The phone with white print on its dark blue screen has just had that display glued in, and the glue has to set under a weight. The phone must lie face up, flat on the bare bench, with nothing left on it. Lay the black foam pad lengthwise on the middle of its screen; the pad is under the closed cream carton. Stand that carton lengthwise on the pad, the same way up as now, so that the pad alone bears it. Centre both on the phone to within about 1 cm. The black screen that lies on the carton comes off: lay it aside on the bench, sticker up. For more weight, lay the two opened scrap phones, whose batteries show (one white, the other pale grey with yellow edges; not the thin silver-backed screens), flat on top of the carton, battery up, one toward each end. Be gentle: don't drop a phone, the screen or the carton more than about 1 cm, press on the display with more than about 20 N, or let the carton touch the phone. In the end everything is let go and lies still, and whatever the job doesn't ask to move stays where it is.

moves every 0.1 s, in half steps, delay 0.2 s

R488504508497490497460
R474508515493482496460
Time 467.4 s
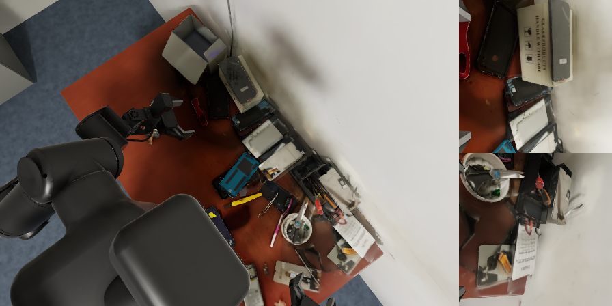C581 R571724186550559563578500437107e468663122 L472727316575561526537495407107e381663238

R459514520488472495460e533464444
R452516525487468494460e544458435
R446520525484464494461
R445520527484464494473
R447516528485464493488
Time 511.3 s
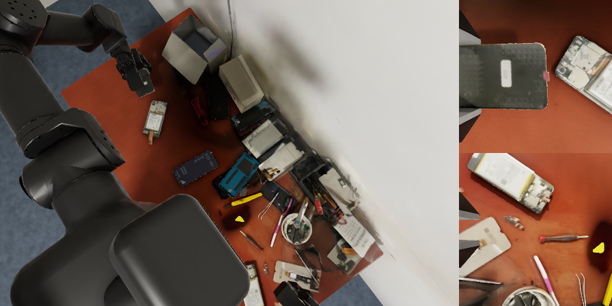C581 R548731178480596520570500571023e519641100 L415750365500600500408500462070e395624323

L499550507
L503536500
L503516500
L499502502500502500514
L500502500500502500513
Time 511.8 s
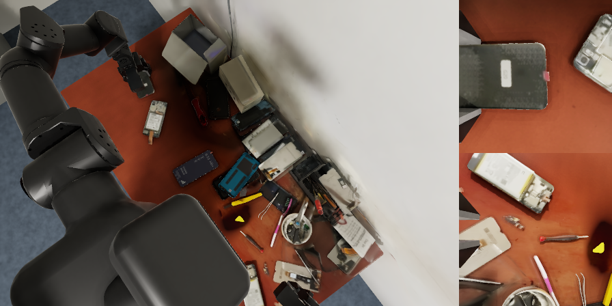C581 R548731178480596520570500571023e519641100 L413760368500600500408500461070e398639321

L500502500500500500510
hold
hold
hold
hold
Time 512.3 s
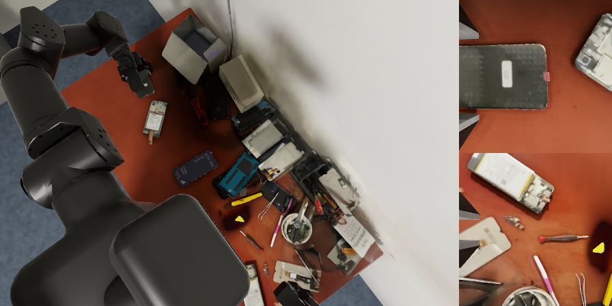C581 R548731178480596520570500571023e519641100 L413761368500600500408500462081e397637322

L501474496
L505448491
L511422478
L520414462
L517422456
L512436462
L504466477
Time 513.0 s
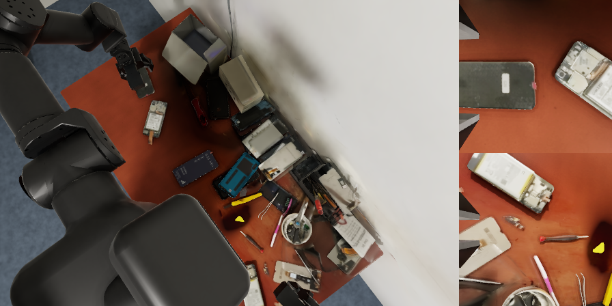C581 R548731178480596520570500571023e519641100 L418746363501600501408501461081e395620324

L499488492e510478506
L495500496e509492505
L493500496
L495502496
hold
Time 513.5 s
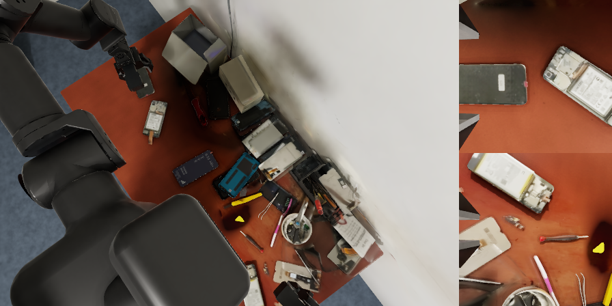C581 R548731178480596520570500571023e519641100 L419739360500600500408501462081e396610325

hold
hold
hold
hold
L523490486500500500518
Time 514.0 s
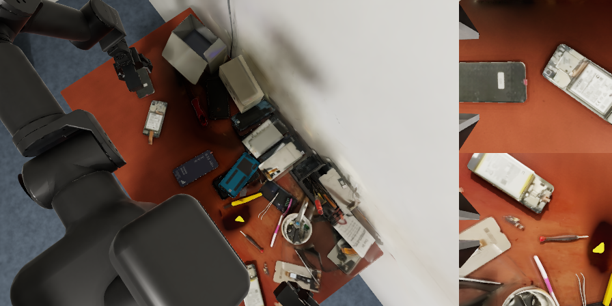C581 R548731178480596520570500571023e519641100 L419740360500600500408500462081e397610325

L546482471500498500518
L561476463500500500514
L561474463501500498500
L564474463
L538484477
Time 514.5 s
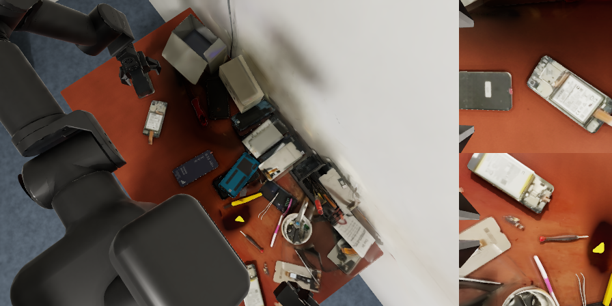C581 R548731178480596520570500571023e519641100 L427736354499600500408500460100e397607325

L542484479500498500500
L551480475
L570476465
L545486478
L548488481500498497500
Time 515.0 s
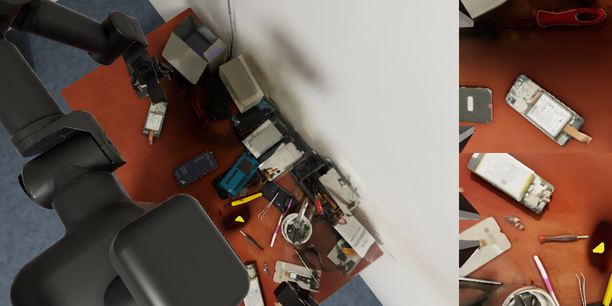C581 R548731178480596520570500571023e519641100 L439732347498600501409499459100e398604325

L557486480
L576482473
L550490485
L553492491500498497500
L562492493
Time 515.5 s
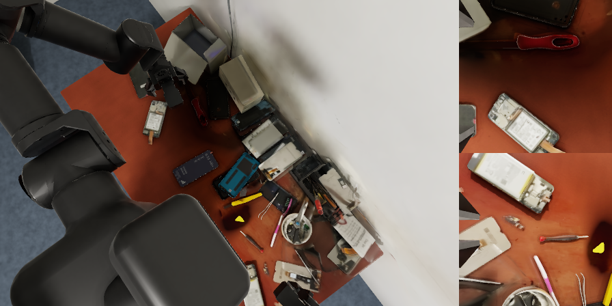C581 R548731178480596520570500571023e519641100 L452728341499600500409499458100e398609325

L584490488
L556494493
L558498497500496494500
L564498505
L584500501
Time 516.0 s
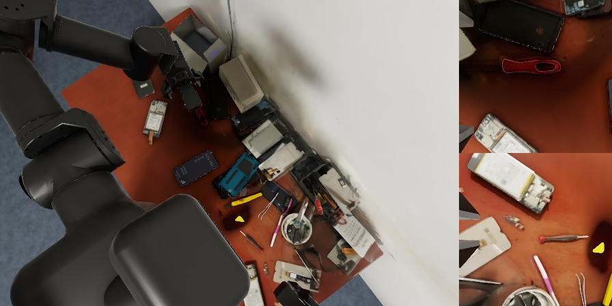C581 R548731178480596520570500571023e519641100 L465727339498600500410498457100e397622325

L558498503
L559500509500496494500e523572486
L562504517e539582486
L580506514
L555502510
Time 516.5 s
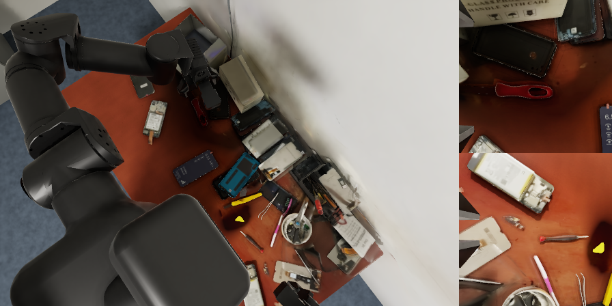C581 R548731178480596520570500571023e519641100 L479727341498600501411499455100e401641322

L555502513500498497500
L562506520
L579508521501496498500
L553502515
L548502512
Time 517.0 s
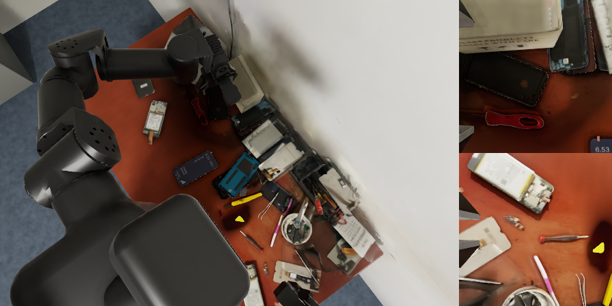C581 R548731178480596520570500571023e519641100 L493729344499600500411499454100e413654321

L547504517
L551504515
L542502513
L533502510
L519502506
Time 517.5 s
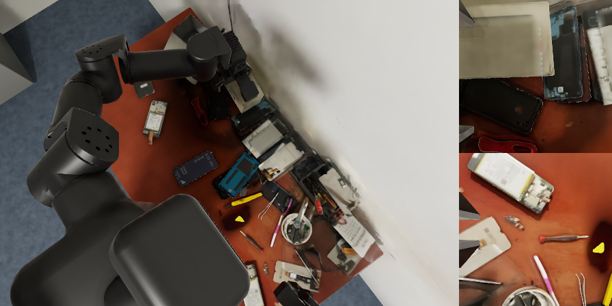C581 R548731178480596520570500571023e519641100 L505730347500600500412500453100e425659320

L516502506500498500500
L516502506
L517502504
L515502505
L512502505
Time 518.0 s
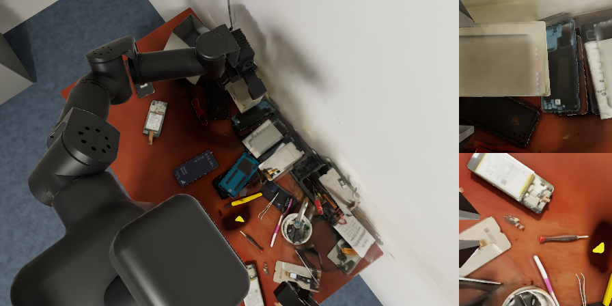C581 R548731178480596520570500571023e519641100 L510730349500600500412500452100e430661320

L512500505
L512502505
L510502504
L506502502e505492507
Le502492507
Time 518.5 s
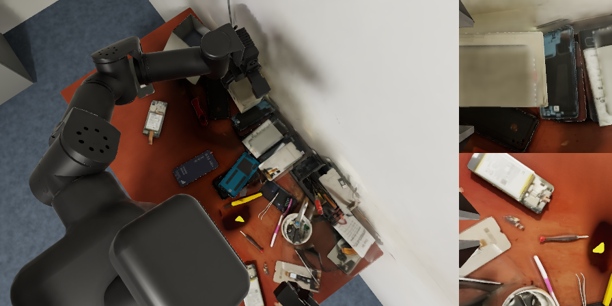C581 R548731178480596520570500571023e519641100 L513730350500600500412500452100e433661320

L499498504
hold
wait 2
L503518505
L508536507
L506542502
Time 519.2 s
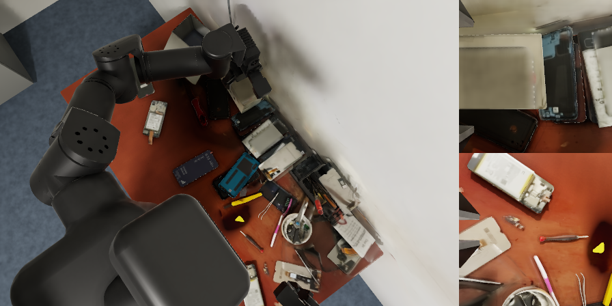C581 R548731178480596520570500571023e519641100 L513731350500600500412500452100e434660321

L504536498
L501520498
L501510498
L500504500500500500470
L500502500500500500470
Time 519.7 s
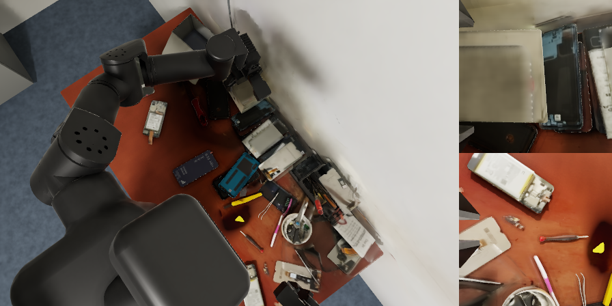C581 R548731178480596520570500571023e519641100 L514738351500600500412500452100e437662319

L501502498500500500477
L501502498500500500485
L500504497500500500486
L500504497500500500486
hold
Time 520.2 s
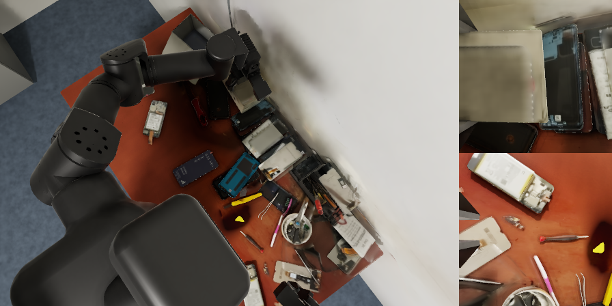C581 R548731178480596520570500571024e519641100 L514738351500600500412500452084e437662320

L500488497
L498470496
L500456497
L503448500
L503466500
L504484501
hold
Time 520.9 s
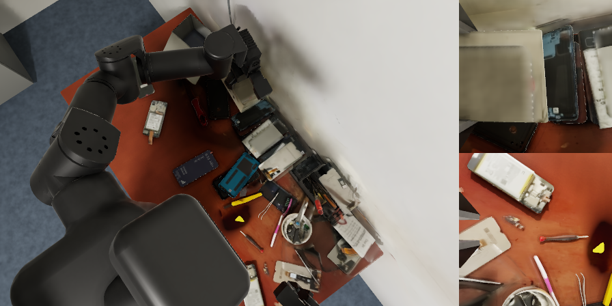C581 R548731178480596520570500571024e519641100 L514731350499600500412499452083e435660321

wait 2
L482496481498506499490
L461492463500514500490
L444496454500522500490
L441500452500524500490
L442500457502522501490
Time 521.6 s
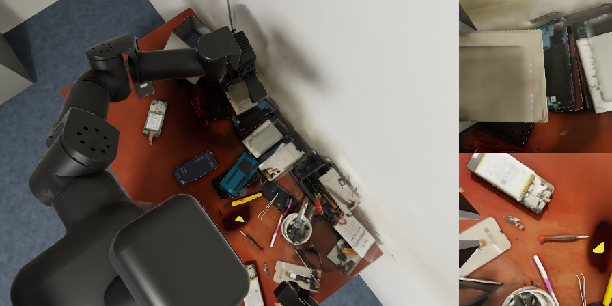C581 R548731178480596520570500571024e519641100 L509729345500600500409500458083e428659321

L442500455500526500490
L440500453500530500490
L451502465500522503490
L452504464500524503490
L447504457500532500490
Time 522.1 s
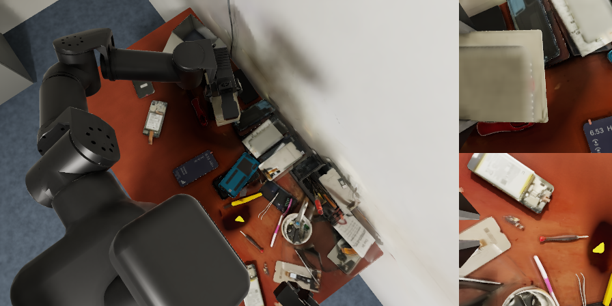C581 R548731178480596520570500571024e519641100 L496728334500600501402500479083e413652322

L458504469499524502490
L457506470500524503490
L454504465500530500490
L440508459499536502490
L442508463502538501490
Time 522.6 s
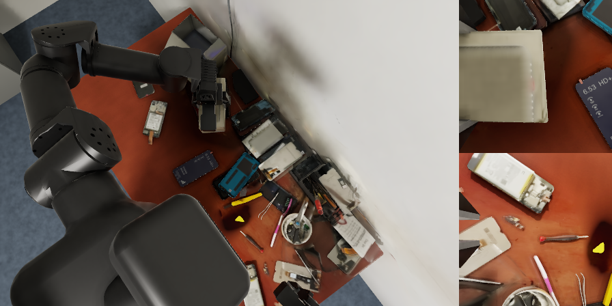C581 R548731178480596520570500571024e519641100 L486729326501600501400501502083e405644323

L443508461502538501490
L443508459500536503490
L442508460500536503490
L445508460499536502490
L445508460499536502490
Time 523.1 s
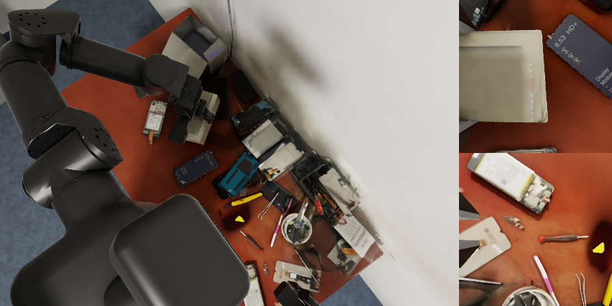C581 R548731178480596520570500571024e519641100 L473730316501600501406501535083e399633324

L445508460500538503490
L443508459500538503490
L443508459499536502490
L445518460499534502490
L446528461499534502490
